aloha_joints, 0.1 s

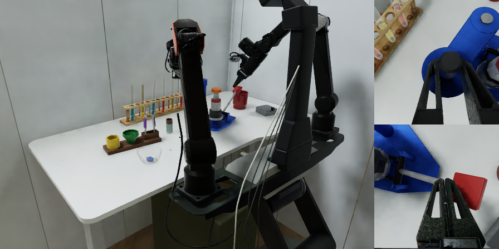R joints 16 101 -59 9 4 -8, 380 -209 163, 52 23 -82, 41 -91 0, 0. L joints -29 117 -80 -8 -22 16, 435 21 214, 49 -71 -51, -82 -57 0, 20. Camera -496 756 501, 73 -57 -39, -61 -79 0
[-0.498, 2.046, -1.397, -0.140, -0.380, 0.282, 0.21, 0.276, 1.767, -1.036, 0.160, 0.063, -0.144, 0.00]

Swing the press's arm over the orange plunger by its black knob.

[-0.621, 1.943, -1.214, -0.258, -0.161, 0.150, 0.21, 0.276, 1.767, -1.036, 0.160, 0.063, -0.144, 0.00]
